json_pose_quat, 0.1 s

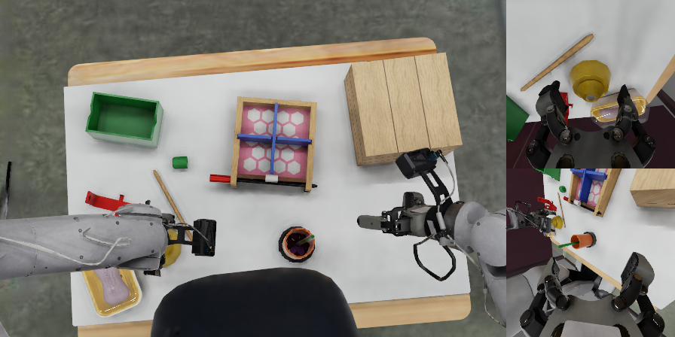R 288 -242 180, 26 64 -72, 22 -77 -60, 117. L 268 174 29, 0 0 -100, -99 11 0, 98. Camera 186 -9 1345, 17 -1 -99, -8 -100 0
{"right": {"position": [0.288, -0.242, 0.180], "rotation": [0.332, -0.927, -0.061, -0.164], "gripper": 0.117}, "left": {"position": [0.268, 0.174, 0.029], "rotation": [0.002, -0.667, 0.745, 0.000], "gripper": 0.098}}

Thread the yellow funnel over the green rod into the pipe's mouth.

{"right": {"rotation": [0.333, -0.927, -0.061, -0.164]}, "left": {"position": [0.268, 0.174, 0.023], "rotation": [0.001, -0.667, 0.745, -0.002]}}
